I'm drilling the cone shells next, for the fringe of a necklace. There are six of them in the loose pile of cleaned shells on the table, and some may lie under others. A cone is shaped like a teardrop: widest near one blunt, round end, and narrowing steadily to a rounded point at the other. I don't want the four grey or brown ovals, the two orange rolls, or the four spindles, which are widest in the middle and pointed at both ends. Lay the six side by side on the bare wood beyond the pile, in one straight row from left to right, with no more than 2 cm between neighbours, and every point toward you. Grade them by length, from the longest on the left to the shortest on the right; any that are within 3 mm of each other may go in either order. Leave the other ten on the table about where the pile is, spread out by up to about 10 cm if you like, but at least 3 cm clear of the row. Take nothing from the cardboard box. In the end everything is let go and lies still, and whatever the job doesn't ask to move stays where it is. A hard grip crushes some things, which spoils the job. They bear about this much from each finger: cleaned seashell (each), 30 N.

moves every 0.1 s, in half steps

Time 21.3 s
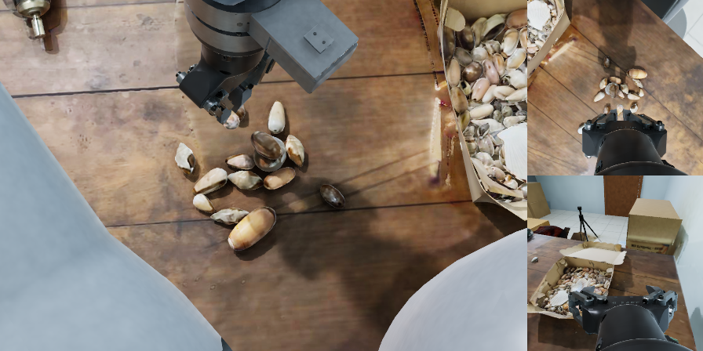C570 R627673338471560575593498538103e641625191 L508698334499600501436500423013e448558313

L524500533500418500500
L526502540500408500500e501536512
L528502544500400500500e550480531
L525500548502396502500
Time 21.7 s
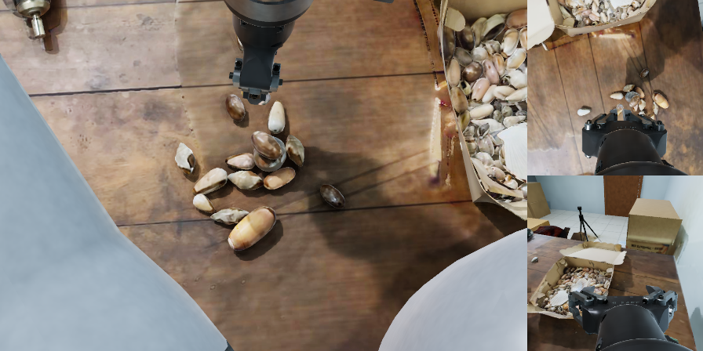C570 R627673338471560575593498538103e641625191 L515699340500600498495498400013e451562316

L519498557502384504500e598436540
L516498563502366506500e588456533
L518498567502352508500e576474530
L520498567500344508500e573484528
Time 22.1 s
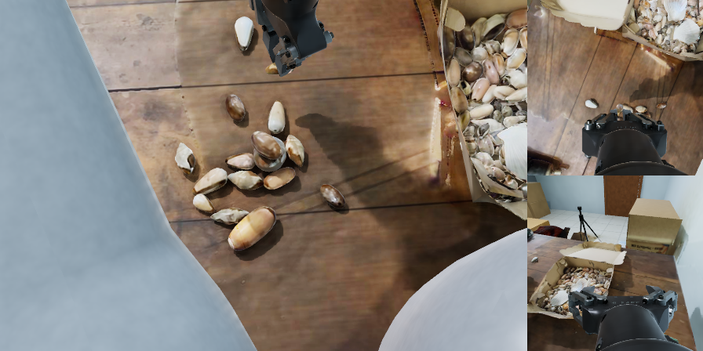C570 R627673338471560575593498538103e641625191 L521699348503600499553498415013e462556321

L518498565498338508500e561496525
L515498561498342508500e543512522
L513500555496346508500e438632502
L514500541494366508500e377742477
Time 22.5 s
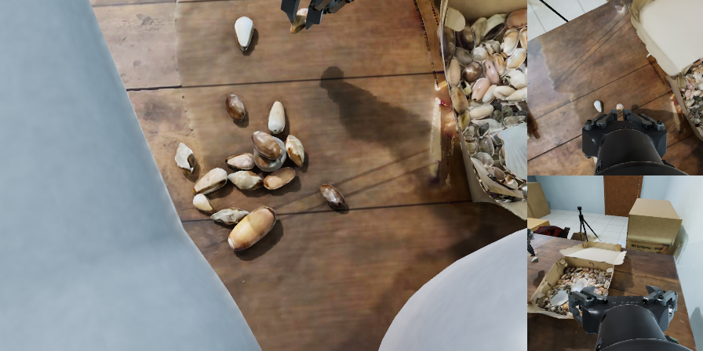C570 R627673338471560575593498538103e641625191 L524698359502600504593500464013e464560324

L509502517488384501500e392750466
L502502502486406499500e434694464
L498504504490434497500e473622474
L510508507496468496500
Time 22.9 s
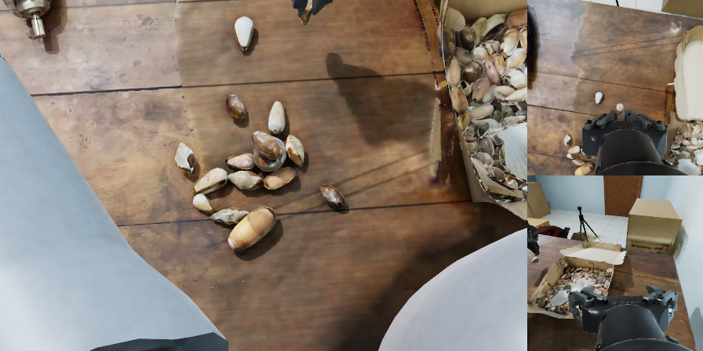C570 R627673338471560575593498538103e641625191 L525699363500600499597500526013e451595319

L508512506500484498500
L504530504500492500500
L504546502
L500554500
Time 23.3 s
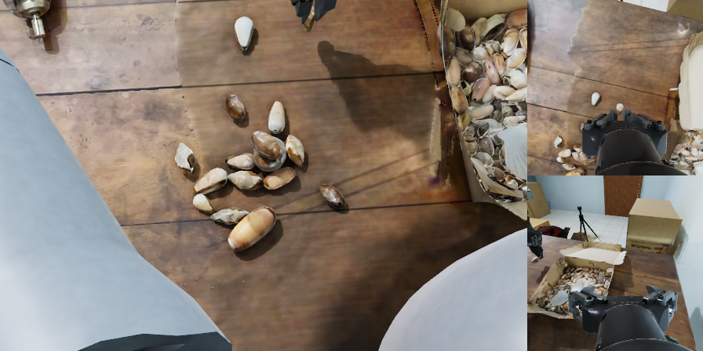C570 R627673338471560575593498538103e641625191 L526705363500600499595500531013e453599319

L498556498
L500538500
L500522500
L500510502500498500514
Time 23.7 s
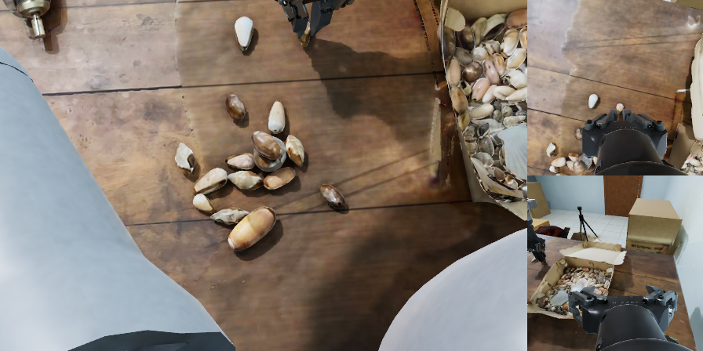C570 R627673338471560575593498538103e641625191 L526712363500600499595500531014e454603319

L500506500500500500506
hold
hold
hold
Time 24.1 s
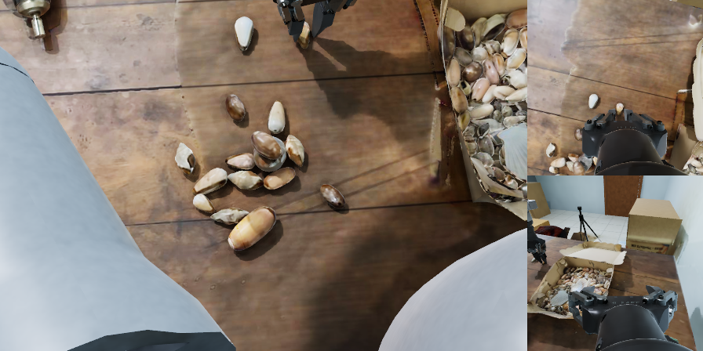C570 R627673338471560575593498538103e641625191 L526712363500600499595500531020e454603319

hold
L500490500
L500480500
L500452500
L500430500
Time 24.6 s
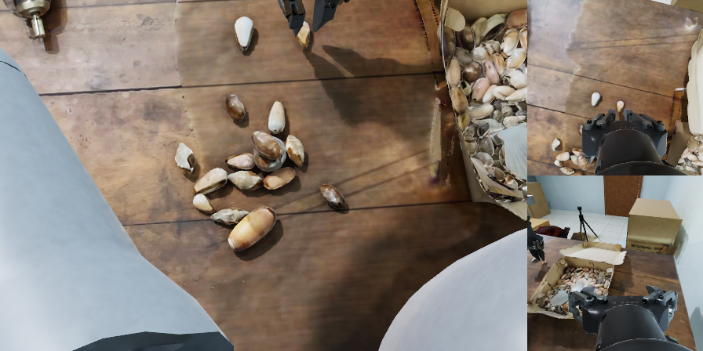C570 R627673338471560575593498538103e641625191 L525706363500600498595501531019e453600319

L498440496502508498509
L493460486500518498509
L480482463500534500507
L471492448500548500500
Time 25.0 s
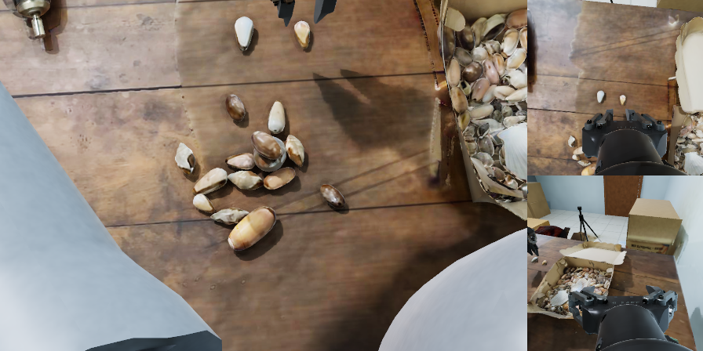C570 R627673338471560575593498538103e641625191 L523699359500600499599500512027e447595316

L464500424498566500500e457454474
L459498416500578500500e456440469
L451496407500584500500
L452498401498586500500
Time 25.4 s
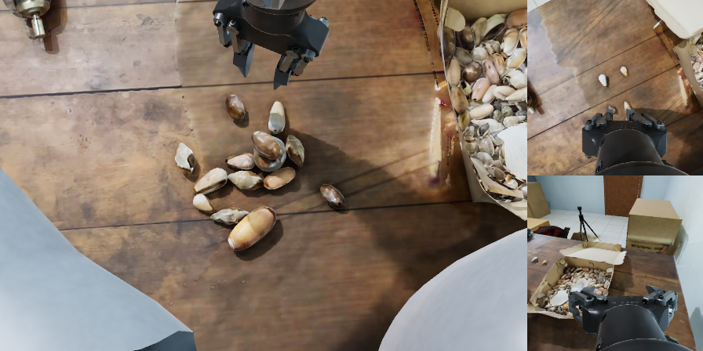C570 R627673338471560575593498538103e641625191 L515700342500600499590499457028e439584310

L457498405498580500500e535322512
L447490417500578504500e540346506
L454494433500556504500
L473498446498540502500
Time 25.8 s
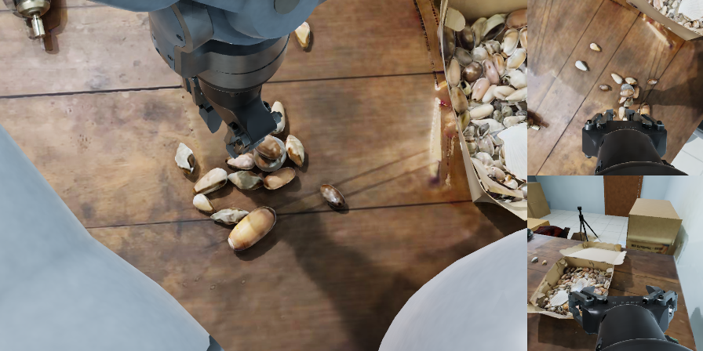C570 R627673338471560575593498538103e641625191 L507699327499600500559500419028e444560310

L488498467498522500500e520460501
L493498484500510500500e533456510
L496498498
hold
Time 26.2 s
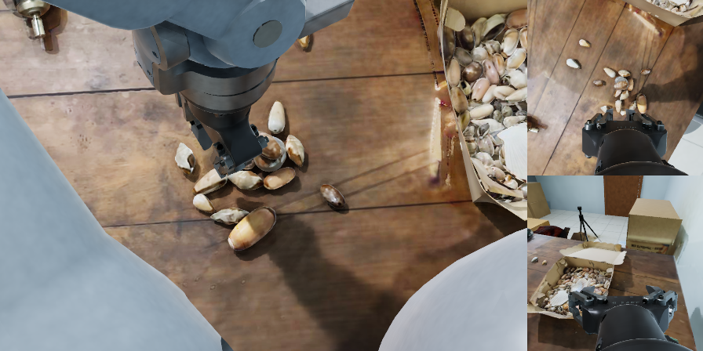C570 R627673338471560575593498538103e641625191 L505699324499600499552500415028e447554311

hold
hold
L502504500
L502510500
L500530500e544492531
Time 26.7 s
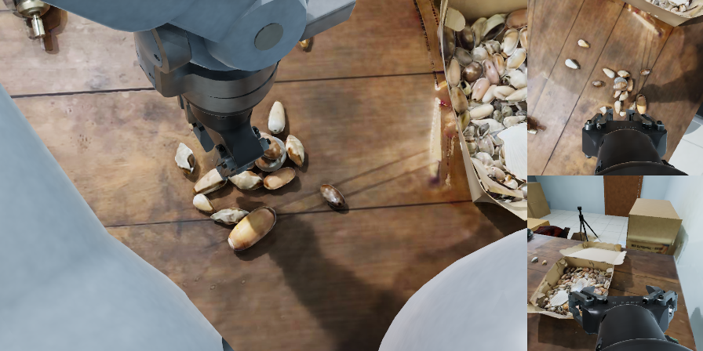C570 R627673338471560575593498538103e641625191 L506701324500600499553500415028e449555312

L500546502e560498541
L494550502
L496554500
L496538500e542510528
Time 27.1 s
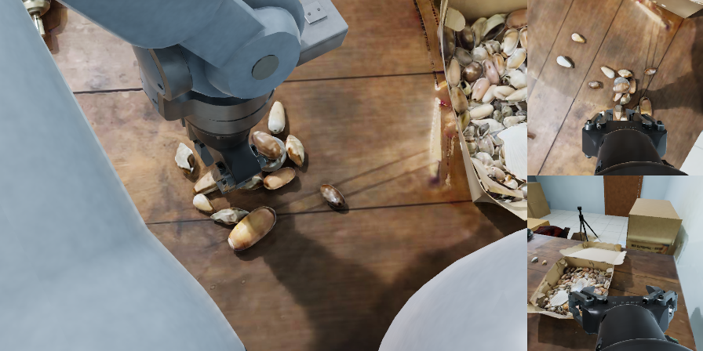C570 R627673338471560575593498538103e641625191 L506711324499600499553500415028e457558319

L498522500e547492523
L496506504500500502494
L496502502500500500494
L498500500500500500488
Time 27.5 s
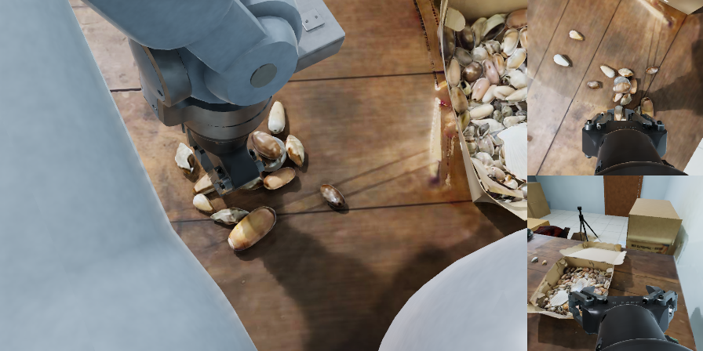C570 R627673338471560575593498538103e641625191 L506712324499600499552500415022e462557321

L500500502500500500488
L500500502500500500489
L500500502500500500494
L500500500500500500494
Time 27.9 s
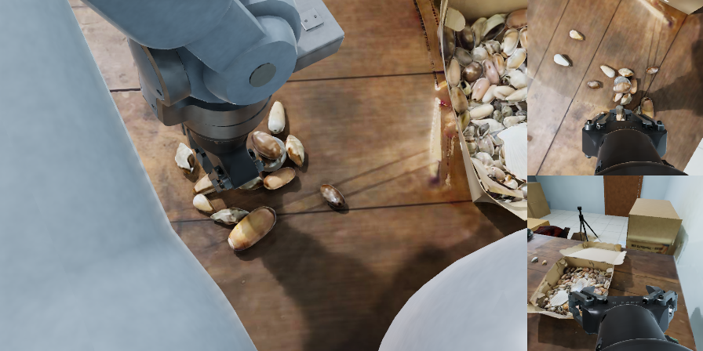C570 R627673338471560575593498538103e641625191 L506712324499600499552500415016e462556321

L500500500500500500494
L500488500500500500504
L500476502
L500450502
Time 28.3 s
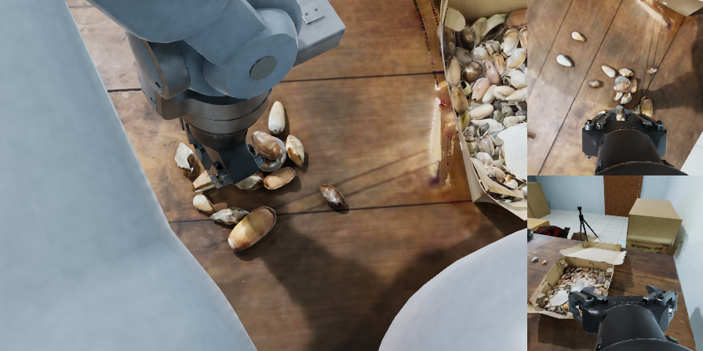C570 R627673338471560575593498538103e641625191 L505709324499600499552500415016e462553320

L502430500e516424473
L504440500e525430477
L500462500
L498484498
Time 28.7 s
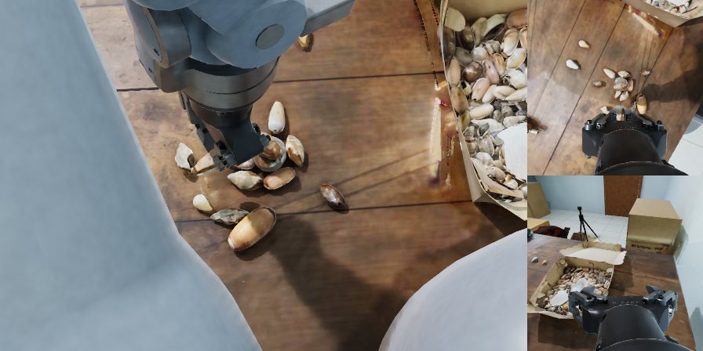C570 R627673338471560575593498538103e641625191 L506699324499600499552500415016e464543316

L500494498
hold
hold
hold
L498500504500496500500
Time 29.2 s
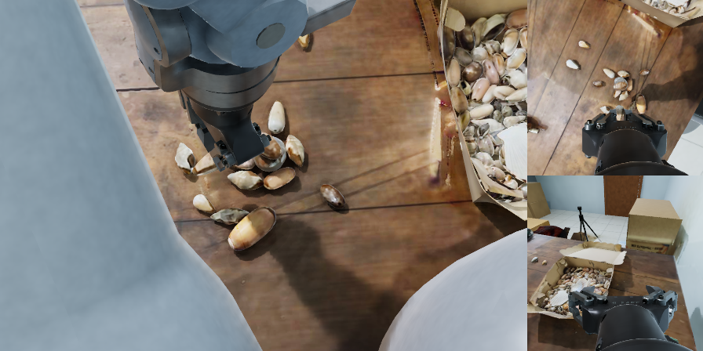C570 R627673338471560575593498538103e641625191 L506699324499600499553499415016e464542316

L497500510500492500500
L494500530500480500500
L491500548502468500500e510498503
L486500575502450500500e510500505
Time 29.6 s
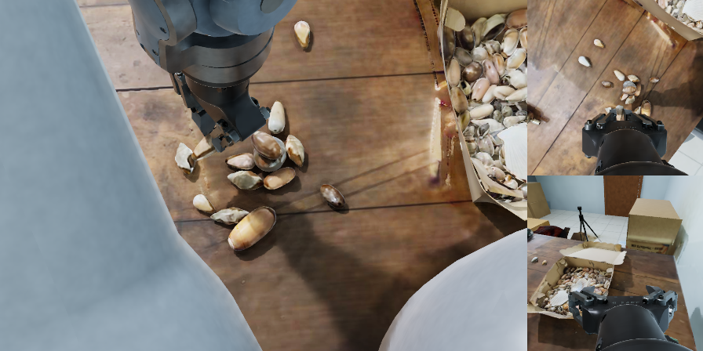C570 R627673338471560575593498538103e641625191 L505698330500600498568498427016e464542316

L479500591502438502500
L476500609504430502500
L480500611502426500500
L478500609502430500500
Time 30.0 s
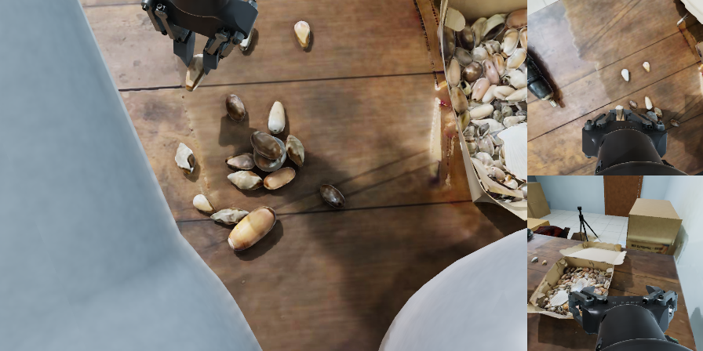C570 R627673338471560575593498538103e641625191 L500698349500600497596499471016e463546317

L478500601504438502500
L486506575502454502500
L491512556502468500500e420582491
L496532528502482498500
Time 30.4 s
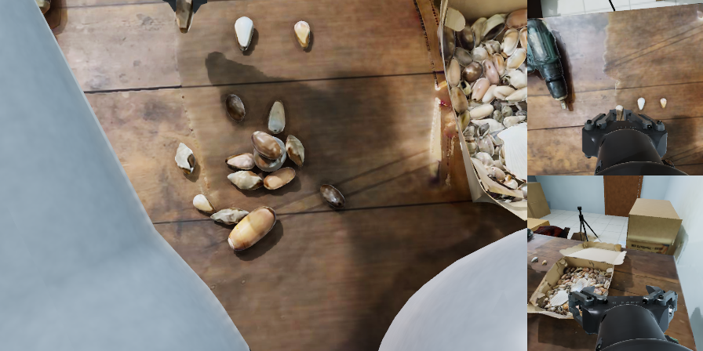C570 R627673338471560575593498538103e641625191 L496700363499600499600501502016e457556318

L501548512500492498500
L506552502e487558509
L502552504e480564505
L502538500
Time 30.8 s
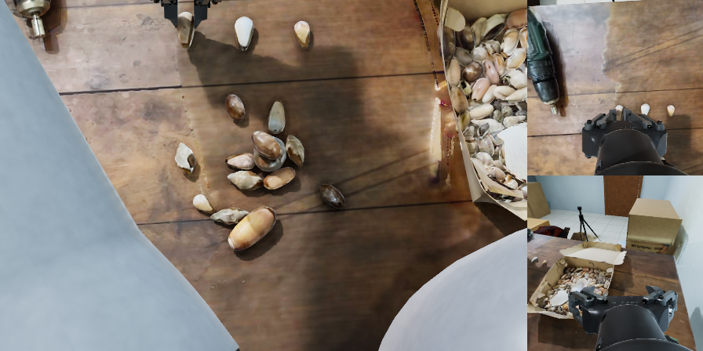C570 R627673338471560575593498538103e641625191 L497710363500600498600500503016e453567320

L500522502
L500508506502500498514
L502504502502500498506e478524491
Le478522491
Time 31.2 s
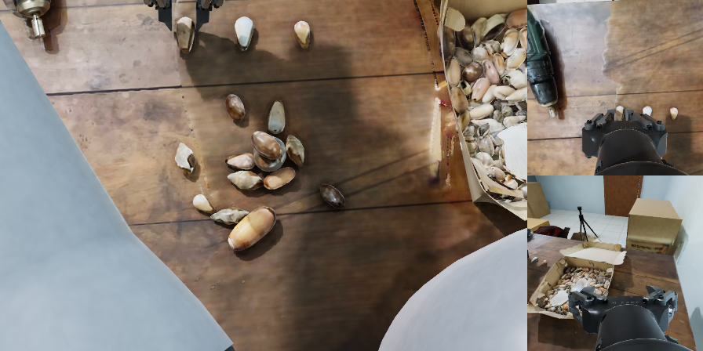C570 R627673338471560575593498538103e641625191 L496712364500600499600500504023e451570319

L504504496
hold
hold
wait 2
L500488500
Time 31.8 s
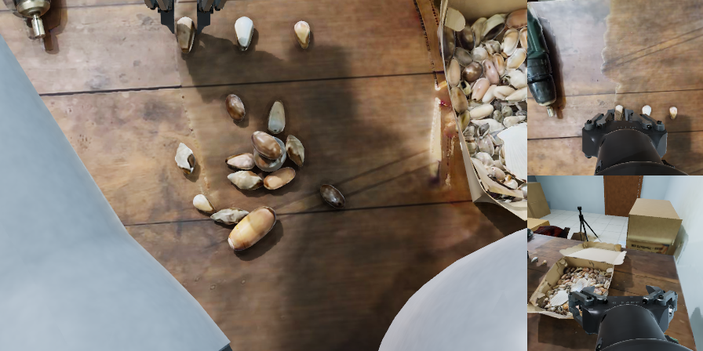C570 R627673338471560575593498538103e641625191 L496712364500600499600500504023e450571318

L500476500
L502450502
L502432500e475474477
L510442497500502500511e475484479
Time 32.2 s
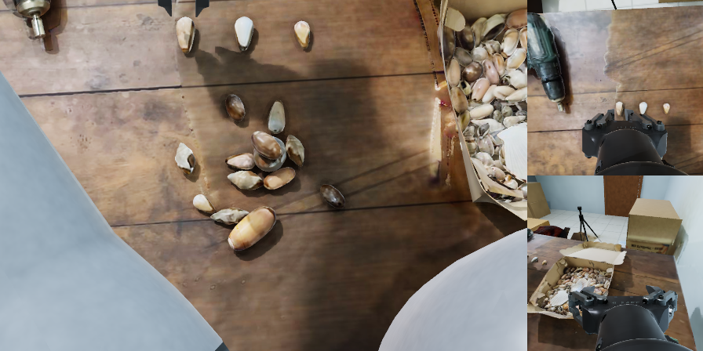C570 R627673338471560575593498538103e641625191 L496702364500600499600500504024e448567316

L519464485500502500511
L534484466500504500508
L543494456500506498500
L558500439498508498500e496516502
